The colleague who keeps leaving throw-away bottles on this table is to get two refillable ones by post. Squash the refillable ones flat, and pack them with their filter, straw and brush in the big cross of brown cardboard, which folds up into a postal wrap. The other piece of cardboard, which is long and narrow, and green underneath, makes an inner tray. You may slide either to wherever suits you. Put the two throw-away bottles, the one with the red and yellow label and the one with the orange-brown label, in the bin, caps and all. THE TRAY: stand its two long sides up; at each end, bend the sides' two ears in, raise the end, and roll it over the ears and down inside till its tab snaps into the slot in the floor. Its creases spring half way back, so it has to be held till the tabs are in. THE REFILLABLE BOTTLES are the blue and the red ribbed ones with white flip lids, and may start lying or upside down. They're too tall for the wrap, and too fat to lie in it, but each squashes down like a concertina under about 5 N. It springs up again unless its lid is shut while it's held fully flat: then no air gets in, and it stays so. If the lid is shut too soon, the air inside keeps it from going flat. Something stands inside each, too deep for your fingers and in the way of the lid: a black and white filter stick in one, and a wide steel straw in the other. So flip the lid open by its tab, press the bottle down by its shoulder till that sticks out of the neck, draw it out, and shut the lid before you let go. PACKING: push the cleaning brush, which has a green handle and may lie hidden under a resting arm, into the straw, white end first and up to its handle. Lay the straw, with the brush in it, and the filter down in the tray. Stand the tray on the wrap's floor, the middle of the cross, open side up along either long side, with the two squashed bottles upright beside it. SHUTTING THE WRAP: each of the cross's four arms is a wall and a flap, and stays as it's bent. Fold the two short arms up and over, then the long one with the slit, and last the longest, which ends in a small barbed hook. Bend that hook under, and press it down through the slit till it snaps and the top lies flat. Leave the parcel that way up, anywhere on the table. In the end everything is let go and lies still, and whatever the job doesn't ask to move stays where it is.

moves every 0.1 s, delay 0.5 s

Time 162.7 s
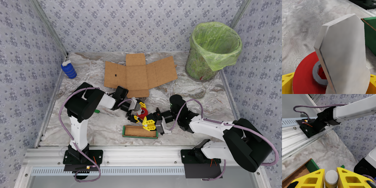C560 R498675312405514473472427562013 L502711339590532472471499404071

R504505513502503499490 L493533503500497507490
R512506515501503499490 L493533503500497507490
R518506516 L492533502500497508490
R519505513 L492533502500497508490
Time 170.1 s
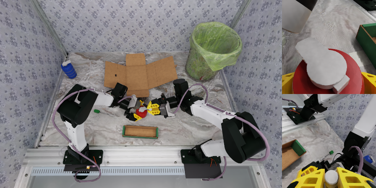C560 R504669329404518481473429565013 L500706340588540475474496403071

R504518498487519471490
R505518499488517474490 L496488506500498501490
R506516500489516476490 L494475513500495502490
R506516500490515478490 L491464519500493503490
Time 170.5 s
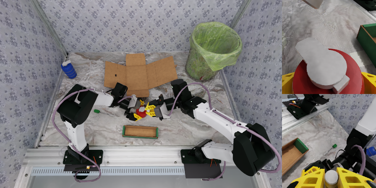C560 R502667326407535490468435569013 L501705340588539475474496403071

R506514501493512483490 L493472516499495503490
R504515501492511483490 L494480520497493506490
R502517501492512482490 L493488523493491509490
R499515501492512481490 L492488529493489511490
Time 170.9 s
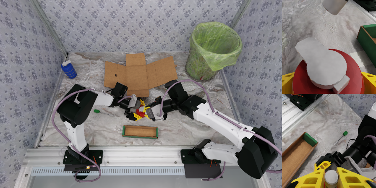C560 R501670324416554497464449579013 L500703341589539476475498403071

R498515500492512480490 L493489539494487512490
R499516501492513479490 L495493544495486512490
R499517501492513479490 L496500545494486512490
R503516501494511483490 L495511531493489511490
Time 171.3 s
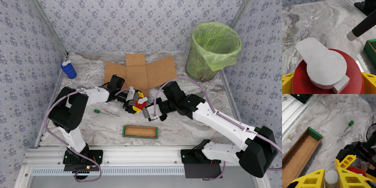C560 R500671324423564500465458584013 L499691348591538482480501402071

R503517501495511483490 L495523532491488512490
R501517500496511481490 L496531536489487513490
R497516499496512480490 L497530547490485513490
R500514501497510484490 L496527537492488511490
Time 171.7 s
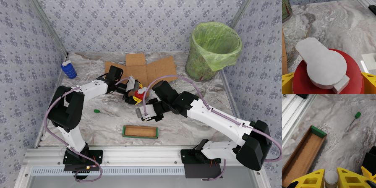C560 R497672322433574500466469589013 L499681362591542493491503400071

R502515501497511483490 L495527538493487511490
R501517500498512481490 L495528540493486511490
R496517497498512479490 L497530549493485511490
R500516498499510483490 L495530538494487510490
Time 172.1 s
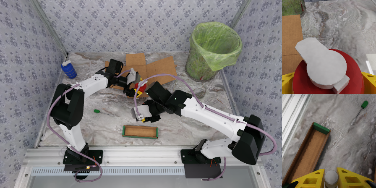C560 R494674321442582501468477592013 L499681372589546500500500400071

R503517500499511482490 L493533539493486510490
R503518500500512481490 L493534541493485509490
R498520497500512479490 L495534551495483509490
R502518498500510483490 L494533540495486509490
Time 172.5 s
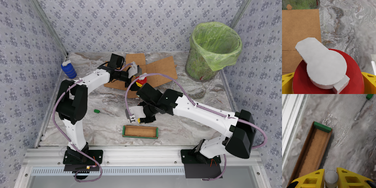C560 R491676319452588502473483595013 L500681383586550508510499400071

R505520498501511482490 L492534541496484508490
R506521498501512481490 L493533545497482508490
R501522496501512479490 L494534552497480507490
R502526494500513478490 L494534554499479507490
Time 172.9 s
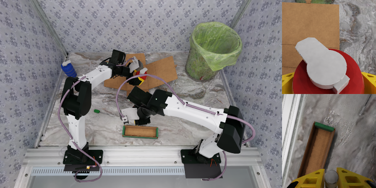C560 R488678318463593503478488597013 L500683393583553515520497402071

R507526495500513479490 L493533551500479506490
R511525497500513480490 L493530546501480505490
R513522498500511481490 L494526542502482504490
R513516500501508485490 L494522534503486503490
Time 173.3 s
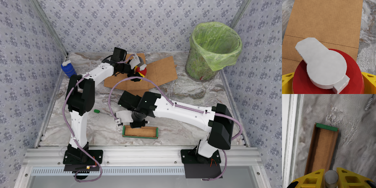C560 R485682315474596504484491598013 L499687403579557523532495405071

R513516500501507485490 L496520531503487503490
R514517499501506485490 L497519530504487502490
R513519499500506485490 L497520530504487502490
R514520499500506485490 L498521529504487502490
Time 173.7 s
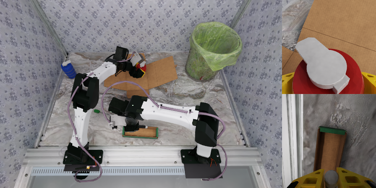C560 R483687313486599503493496600013 L499692412573559533546493411071

R515518499500506485490 L499521528504488503490
R514516499500505486490 L499520528504488503490
R513516498500505486490 L498519528505488502490
R514514499500504487490 L498517525505489502490
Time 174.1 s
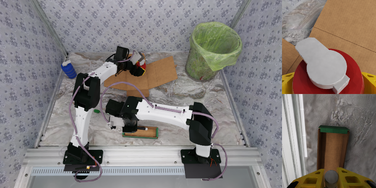C560 R483689312491600502499498600013 L498693416571559539552493415071

R514512499501502488490 L498516522505491503490
R515510500501501489490 L499517519504493503490
R514509500502501490490 L499518517504494503490
R514509500502500490490 L500517516504494503490
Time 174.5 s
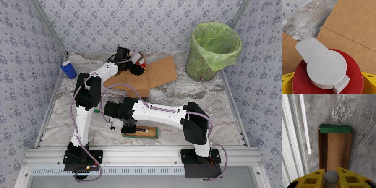C560 R483692312496600500504500600013 L497695419568559544558492419071

R514509500502500490490 L500517516504495503490
R512508501501500491490 L499516514503495503490
R509506501501500493490 L500511509503497503490
R506502502501500496490 L500502505502498502490
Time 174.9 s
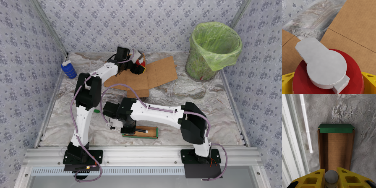C560 R483693311497600499506501600013 L497694421567558546561492421071

R503500501 L501495503
L501493502
L500496501
hold
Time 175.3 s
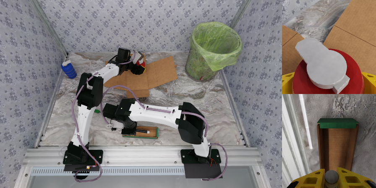C560 R486695311505600500506500600013 L496700424564559549564495423071

hold
hold
R499508500 L501508500
R499515500 L501516502
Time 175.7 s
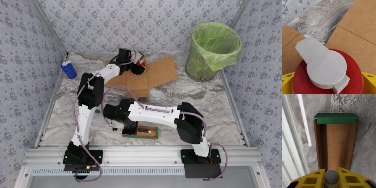C560 R487695311507600501506499600013 L497699425563558551565497424071

R499517500 L501516502
R499521499 L501521501
R499522499 L501522500
R499522499500499500490 L501520500
R499519500 L500519499
R499519500 L500519498
R500519500 L500520497
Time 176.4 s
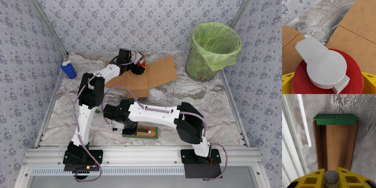C560 R487697311506600501506499600013 L497702425563558551565497424071

R500520500 L499521496
R500520500 L499523495
R500517500 L499522495
R500515500 L498522494
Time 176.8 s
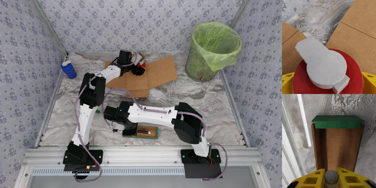C560 R486700311507600501506499600013 L497703426563557552565498424071

R501512500 L498521494497500501490
R501511500500499501514 L498520494497500501514
R502511499500499500510 L498520493497500501500
R502510499500499500508 L498522492496500502500
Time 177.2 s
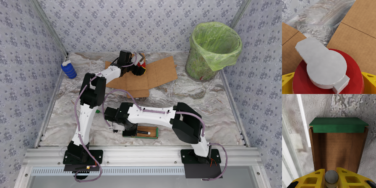C560 R486703311507600501506499600013 L498704427564556553565499424071

R500507500 L497525490494500502490
R499504500 L497522491494500502490
R499503500 L498516493495500502494
R500502500 L499512496496500502500
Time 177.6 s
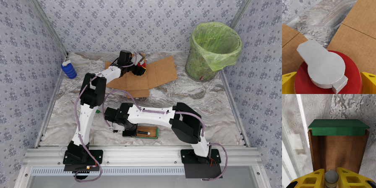C560 R486704311507600501506499600024 L498703428564554554565500424083

L499508496497500501500
L499507497497500501500
L500506497497500501512
L500505497498500501512
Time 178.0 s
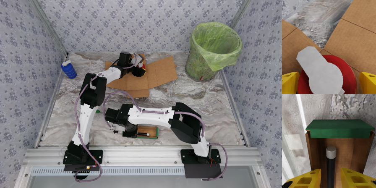C560 R486705311506600501506499600023 L497707427564556553565499424073

L500503497498500501506
hold
hold
L498498501
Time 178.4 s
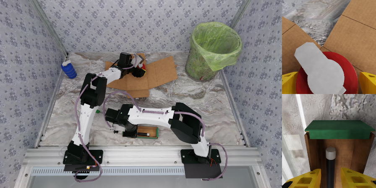C560 R486705311506600501506499600023 L497708426563557553565498424078

L498497501
L499497502
L499497502
L499497502
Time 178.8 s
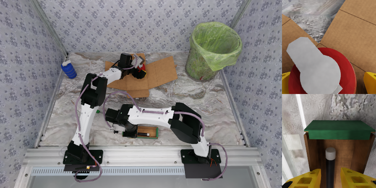C560 R486706311506600501505499600023 L498710425563558551564497424084

L499497502
L499497502
L499497502
L499497501
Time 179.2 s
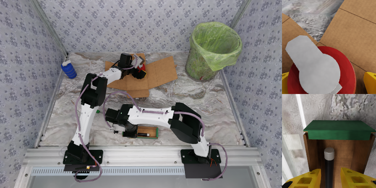C560 R486706311506600501505499600023 L498710425563559551564497424084

L500497501
L500497501
L500497501
L500497501
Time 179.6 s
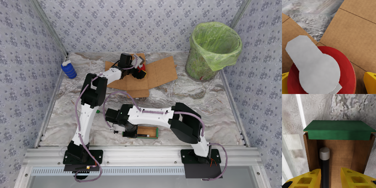C560 R486706311506600501505499600023 L498710425563559551564497424084

L500497501
L500497501
L500497501
L500497501
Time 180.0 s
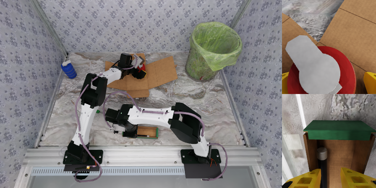C560 R486706311506600501505499600023 L498710425563559551565497424084

L500497501
L500497501
L501497501
L501498501
L500497501
L500498501
L500498501
L501498500
L500498500
R501482500 L494477495
R500465500 L487456490
R499466500 L481445486
R498473501 L476436484502499499500
R502484499 L474441486503499498500
R502487499 L466462486502496499500
R499487500 L460482485500494500500
R498487501501500503500 L455494485499492500500
R497487501501500503500 L468493491501494500500
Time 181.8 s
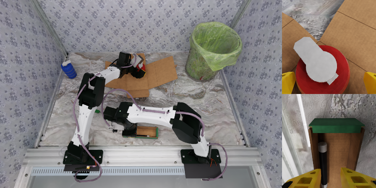C560 R486700311507600501505499600023 L494700423562559552566497425084

R497488501501500504500 L467484495504492499500
R497489501501500504500 L466476497507491498500
R498492501501500503500 L459474494508489497500
R498495501 L467473499509491497500
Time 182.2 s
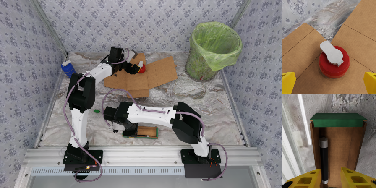C560 R487700311509600500505500600023 L483692419558560555570497429084

L465474501509491497500
L465477499509490498500
L459480494508489498500
L468480497507491498500
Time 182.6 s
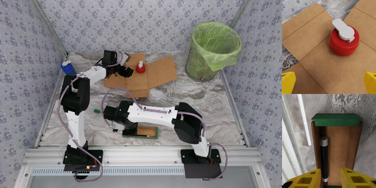C560 R487697311507600501505499600023 L472693415553562558576496435084

L466477499508491498505
L464478497509490498505
L458481492508489498500
L466481496508491498500
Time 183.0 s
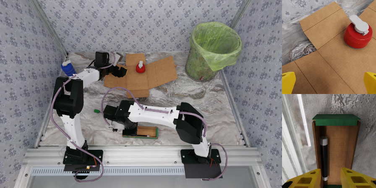C560 R487697311506600501505499600023 L461691414547560564582497442084

L466480497509491498500
L466480495509490498500
L459482490509489498500
L467481494508491499500
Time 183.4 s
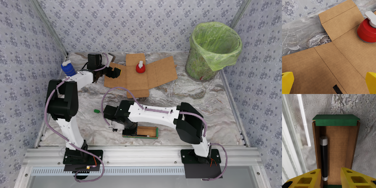C560 R486697311506600501505499600023 L449690412541559569587498450089

L466480495509490499500
L466481493509490499500
L459483489509488499500
L467484492508491499500
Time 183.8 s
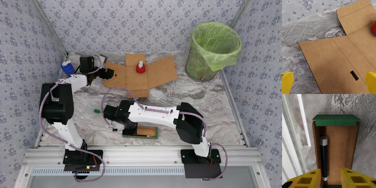C560 R486697311506600501505499600023 L438689409535557574591498459089

L465482493509490500500
L466483491509490500500
L460484487509488500500
L468484491509490500500
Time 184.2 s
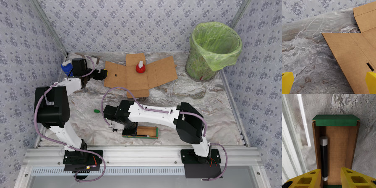C560 R486697311506600501505499600023 L427688407527555579595498468089

L466483492509490500500
L465484491509489500500
L459485488509488500500
L467484490509490500500
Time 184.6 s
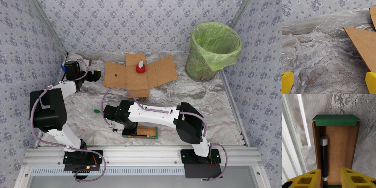C560 R486697311506600501505499600023 L416687403519553583598498478089

L467484494509490500505
L465485497510489501505
L460487498510488501500
L466490497508489501500
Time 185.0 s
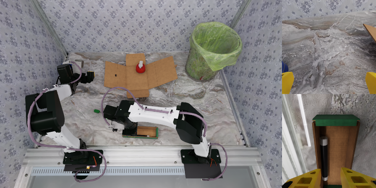C560 R486697311506600501505499600023 L405687400510551585599498489089

L472495501507491500500
L478500505505493500500
L479503507504494500500
L478504508504494499500
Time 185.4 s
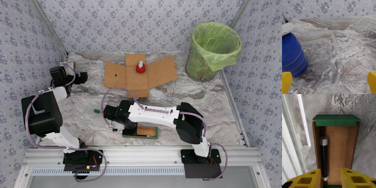C560 R486697311506600501505499600023 L394685399501547588600498500093

L480499509505494500500
L482494510506495501500
L484492510506495501500
L484493509506496501500
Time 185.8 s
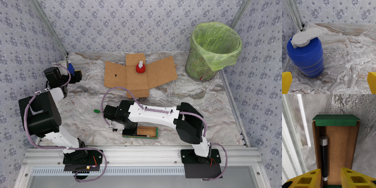C560 R486697311506600501505499600023 L387685399494544589600498507093

L484495508505496501500
L484496508505496501500
L487495507505496501500
L490495506505497501500
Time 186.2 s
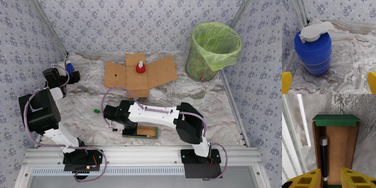C560 R486697311506600501505499600023 L383687400491545589599497511093

L492494506504498501500
L493494505504498501500
L493495505504498501500
L493497504504498501500
